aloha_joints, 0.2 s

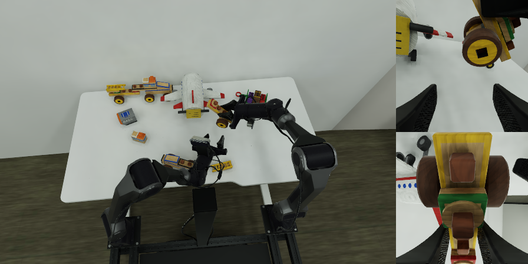R joints 4 99 -64 74 50 68, 399 -116 213, 39 76 -51, -91 40 -10, 31. L joints -66 119 -55 -48 -55 4, 325 -82 128, 86 -45 -23, -36 -87 34, 64. Camera -145 19 1007, 50 -3 -87, -7 -100 -1
[-1.147, 2.081, -0.964, -0.836, -0.959, 0.070, 0.64, 0.073, 1.732, -1.120, 1.294, 0.874, 1.179, 0.31]

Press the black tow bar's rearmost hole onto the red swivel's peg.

[-1.146, 2.080, -0.960, -0.833, -0.961, 0.066, 0.64, 0.073, 1.732, -1.120, 1.294, 0.874, 1.179, 0.00]
